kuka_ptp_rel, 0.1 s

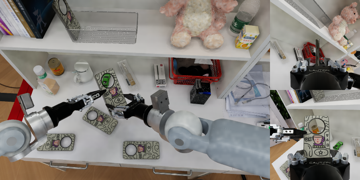R joints 22 43 -75 119 108 -9 21, 477 80 274, 47 72 -50, 69 -66 -30, 80. L joints 34 -6 22 -125 -122 4 -2, 485 129 316, 68 -67 -30, -30 -62 72, 43. Camera 170 -18 922, 48 4 -88, 8 -100 0

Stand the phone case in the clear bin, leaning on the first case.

R: GRIP(67.5)
L: PTP_REL {A1 -0.09, A2 -0.42, A3 -0.01, A4 0.15, A5 0.10, A6 0.08, A7 -0.24}
L: GRIP(37.3)
